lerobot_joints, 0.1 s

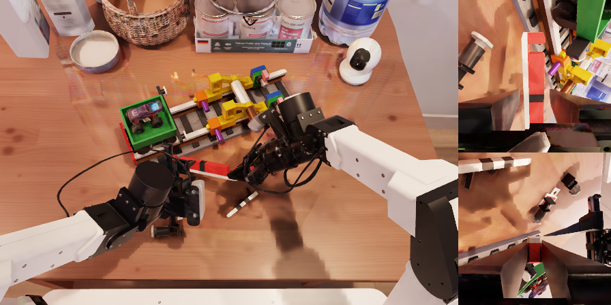R joints 22 106 68 -31 -46 -13, 298 -28 93, -8 77 -63, -68 42 60, 14. L joints -44 84 34 16 -8 62, 306 60 85, 69 -43 -58, 65 3 76, 34. Camera 3 -4 784, 45 -2 -90, 2 -100 3
{"right_j1.pos": 22.4, "right_j2.pos": 106.1, "right_j3.pos": 67.6, "right_j4.pos": -31.1, "right_j5.pos": -46.0, "right_j6.pos": -13.0, "right_grip.pos": 16, "left_j1.pos": -43.8, "left_j2.pos": 84.4, "left_j3.pos": 33.8, "left_j4.pos": 15.5, "left_j5.pos": -8.0, "left_j6.pos": 62.1, "left_grip.pos": 40}

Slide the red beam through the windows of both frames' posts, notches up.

{"right_j1.pos": 22.4, "right_j2.pos": 106.1, "right_j3.pos": 67.6, "right_j4.pos": -31.1, "right_j5.pos": -46.0, "right_j6.pos": -13.0, "right_grip.pos": 2, "left_j1.pos": -44.1, "left_j2.pos": 82.4, "left_j3.pos": 33.2, "left_j4.pos": 13.9, "left_j5.pos": -8.6, "left_j6.pos": 62.0, "left_grip.pos": 39}
